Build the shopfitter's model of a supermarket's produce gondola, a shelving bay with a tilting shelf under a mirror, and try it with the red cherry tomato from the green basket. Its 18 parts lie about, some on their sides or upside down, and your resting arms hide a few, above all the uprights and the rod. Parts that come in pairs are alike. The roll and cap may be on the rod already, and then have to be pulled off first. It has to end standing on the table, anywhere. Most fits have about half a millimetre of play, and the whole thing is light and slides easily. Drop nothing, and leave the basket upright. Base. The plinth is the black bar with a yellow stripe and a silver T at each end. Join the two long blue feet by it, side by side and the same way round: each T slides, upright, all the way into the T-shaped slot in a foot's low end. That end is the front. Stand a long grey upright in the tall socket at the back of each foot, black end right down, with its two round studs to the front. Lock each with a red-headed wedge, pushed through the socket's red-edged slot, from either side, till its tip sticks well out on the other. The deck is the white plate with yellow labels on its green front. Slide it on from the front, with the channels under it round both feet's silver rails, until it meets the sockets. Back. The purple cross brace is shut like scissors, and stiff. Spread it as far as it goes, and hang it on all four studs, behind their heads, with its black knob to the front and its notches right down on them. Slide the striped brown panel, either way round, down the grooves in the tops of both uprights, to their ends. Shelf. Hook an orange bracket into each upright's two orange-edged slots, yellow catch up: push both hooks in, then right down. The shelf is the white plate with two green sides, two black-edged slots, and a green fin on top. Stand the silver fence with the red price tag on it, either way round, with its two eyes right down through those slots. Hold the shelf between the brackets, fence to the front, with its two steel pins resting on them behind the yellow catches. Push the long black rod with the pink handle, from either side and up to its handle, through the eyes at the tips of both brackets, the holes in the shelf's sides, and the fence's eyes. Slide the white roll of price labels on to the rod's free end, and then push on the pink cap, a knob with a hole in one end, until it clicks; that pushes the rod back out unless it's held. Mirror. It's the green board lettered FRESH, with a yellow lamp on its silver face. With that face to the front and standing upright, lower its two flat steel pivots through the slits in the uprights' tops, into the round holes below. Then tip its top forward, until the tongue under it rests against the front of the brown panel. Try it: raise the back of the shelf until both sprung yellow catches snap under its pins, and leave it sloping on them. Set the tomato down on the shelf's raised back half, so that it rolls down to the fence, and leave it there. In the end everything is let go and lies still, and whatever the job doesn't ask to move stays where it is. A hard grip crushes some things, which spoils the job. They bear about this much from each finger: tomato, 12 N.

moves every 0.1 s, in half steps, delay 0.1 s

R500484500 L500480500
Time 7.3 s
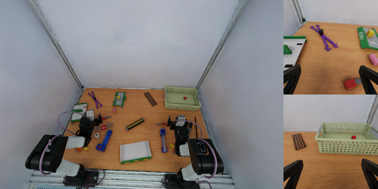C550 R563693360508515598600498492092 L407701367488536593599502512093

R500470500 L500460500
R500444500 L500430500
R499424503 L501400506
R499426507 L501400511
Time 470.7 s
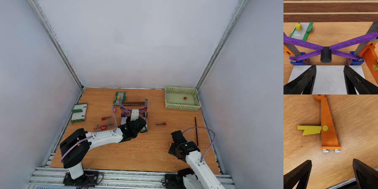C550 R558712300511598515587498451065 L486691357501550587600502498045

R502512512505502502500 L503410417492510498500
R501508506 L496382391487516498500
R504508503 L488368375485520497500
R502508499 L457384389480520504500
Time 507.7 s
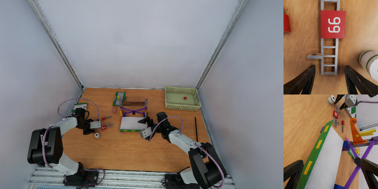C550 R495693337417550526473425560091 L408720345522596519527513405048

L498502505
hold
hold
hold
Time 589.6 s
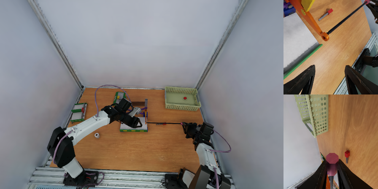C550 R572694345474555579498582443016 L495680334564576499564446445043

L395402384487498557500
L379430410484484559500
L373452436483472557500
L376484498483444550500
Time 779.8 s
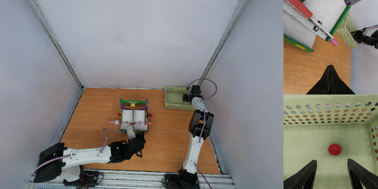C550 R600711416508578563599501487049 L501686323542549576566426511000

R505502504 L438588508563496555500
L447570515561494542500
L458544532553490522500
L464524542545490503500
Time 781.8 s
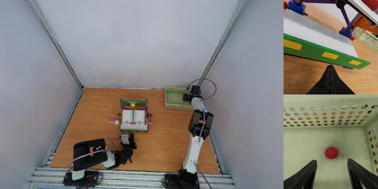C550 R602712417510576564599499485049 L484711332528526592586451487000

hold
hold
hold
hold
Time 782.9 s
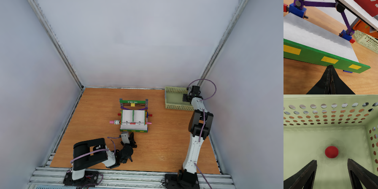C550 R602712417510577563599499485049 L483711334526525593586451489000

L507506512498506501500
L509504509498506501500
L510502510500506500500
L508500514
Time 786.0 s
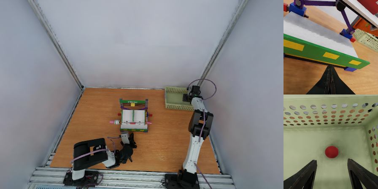C550 R602712417510577563599499485048 L483711333527525593587452488000

R504534525500500500494
R504534525
R504544525
R502552521
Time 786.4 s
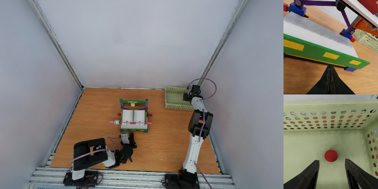C550 R602711419510576564599499485042 L483711333527525593587452488000

R503552523
R501552522
R501552520
R501550520
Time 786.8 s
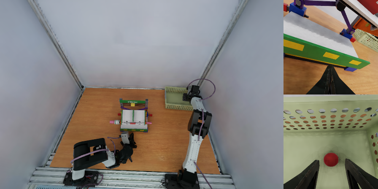C550 R602714421510576564599499486042 L483711333527525593587452488000

R501546520
R501542515
R499538512
R500536509
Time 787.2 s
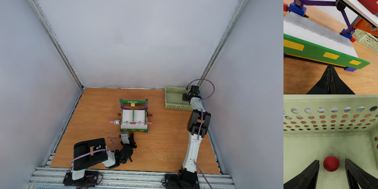C550 R603716422510576565599499486042 L483711333527525593587452488000

R500534509
R500536509
R500536509
R501534506
R498528501
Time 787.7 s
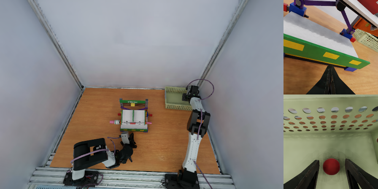C550 R603718423510576564599499486042 L483711333527525593587452488000

R500510500
hold
hold
R500500500500500500495
R500500500500500500495
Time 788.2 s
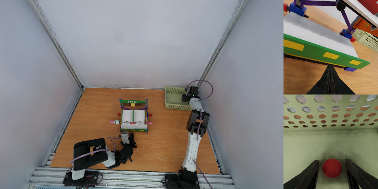C550 R602720423510577563599499486040 L483711333527525593587452488000

R500500500500500500495
R502500499500500500495
R500500500500500500495
R500500500500500500495
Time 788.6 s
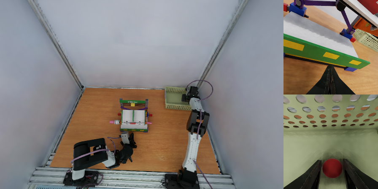C550 R602720423510577563599499486034 L483711333527525593587452488000

R502500499500500500495
R502500499500500500495
hold
hold
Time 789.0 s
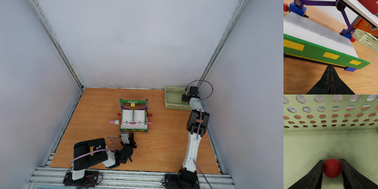C550 R602720423510577563599499486027 L483711333527525593587452488000

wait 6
R500470500
R500440500
R500440500
R501448502
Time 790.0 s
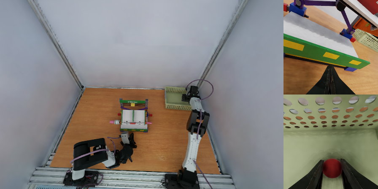C550 R602718423510577563599499486027 L483711333527525593587452488000

R499468498
R500474496
R501472502
R502470504
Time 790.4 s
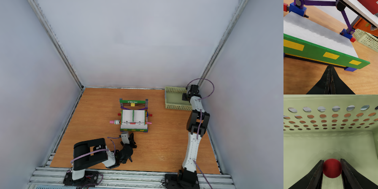C550 R602717422509578562599500486027 L483711333527525593587452488000

R502468504
R503470505
R503470505
R503470505
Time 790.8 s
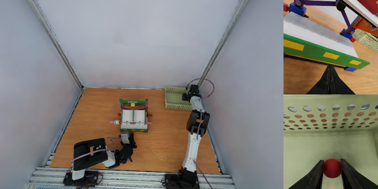C550 R602717422509578561599500486027 L483711333527525593587452488000

R502474504
R502480504
R501492502
R500504500
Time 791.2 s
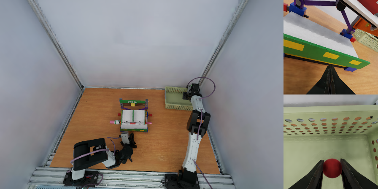C550 R602712423510576564599499486027 L483711333527525593587452488000

R499512498
R499512498
R499512498
R499512498
R499512498
R499510498
R499510498
R499510498
R486498496497500504500 L501496493
R474484494497502506500 L500492487
R442456486498500508500 L499486480
R411426477497500511500 L497480474
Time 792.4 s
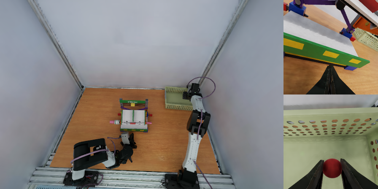C550 R601712423509577563599500485027 L484712332528526592587453487000

R377394470501496506500 L495472478
R362372467507494501500 L494472480
R359378453507494496500 L502476483497496499500
R368394444508496494500 L512478484496496500500
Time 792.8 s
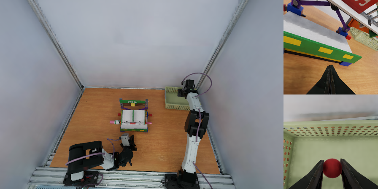C550 R580694419504575566600502491027 L484708328530526592586452486000

R377412432508498494500 L534464475492500502540
R385422425510498493500 L555446468490502503540
R390422418512498493500 L562424455488502504540
R393418414515498494500 L554416448488502507540
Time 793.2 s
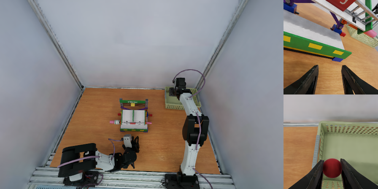C550 R562682409503573568600500496027 L491704324532529590586451485040

R398420403519498497500 L528412442489500513540
R405426394520498496500 L511414440489500517534
R414440382520498499500 L488406439491500521514
R420448377520498499500 L474396439491500521507
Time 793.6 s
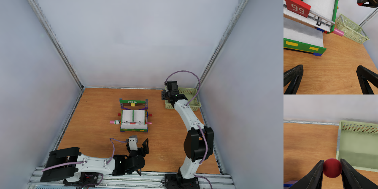C550 R542667390499566575600497503027 L500687313537536586585451483092

R432462369521496500500 L446402463491500525500
R439472365522496502500 L424410489490500528500
R436490368521488500500 L390450541484506538500
R429500377522480499500 L372480578479514545500
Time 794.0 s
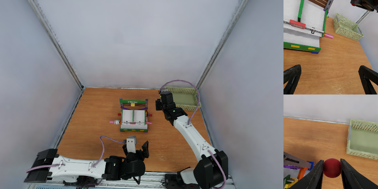C550 R529661366492558581599498511027 L494672308537542582588456483092

R409516401521468493500 L356502595479526545500
R393530419521458489500 L352518584480542547500
R389540449528460480500 L363524546489560542500
R390548464537466476500 L381514523498570535500
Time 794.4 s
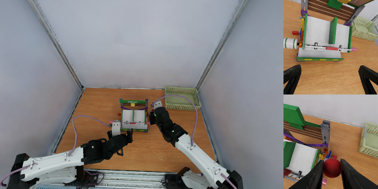C550 R512663349475550583594494533027 L468670326532556576593468484092

R410548485541480478500 L399504493515578528500
R428538502541492483500 L413496477527582524500
R453530532533502489500 L435490460539580522500
R472526549524506494500 L452484453548576522500
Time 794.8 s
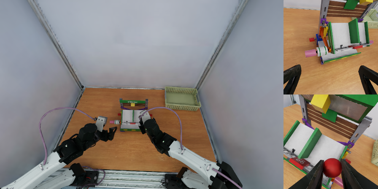C550 R499671345468540586588479542027 L446669328545553572589480460092

R486518550517506498500 L483484452546566518500
R493516542511506499500 L499490460538556516500
R501512527506506499500 L515494469524542512500
R503512519504504498500 L516494480514530506500
